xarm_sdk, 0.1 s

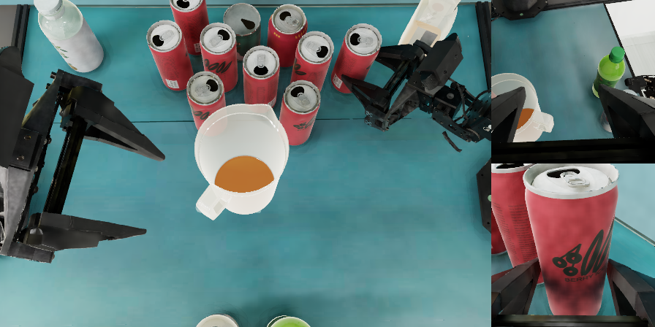R 219 -172 76, 59 78 -22, 80 -60 1, 55. L -67 100 388, -16 -85 -50, -98 18 1, 64. Camera -165 6 807, 28 1 -96, 0 -100 -1
right.set_servo_cartesian([218.5, -172.0, 75.8, 176.9, -77.2, 56.3])
right.set_gripper_position(729)
left.set_servo_cartesian([-67.4, 100.2, 388.4, 179.0, -60.2, -99.2])
left.set_gripper_position(840)

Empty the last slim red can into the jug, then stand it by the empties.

right.set_servo_cartesian([216.8, -175.4, 65.7, 180.5, -76.4, 52.3])
right.set_gripper_position(568)
left.set_servo_cartesian([-67.4, 100.2, 388.4, 178.8, -60.2, -99.1])
left.set_gripper_position(850)
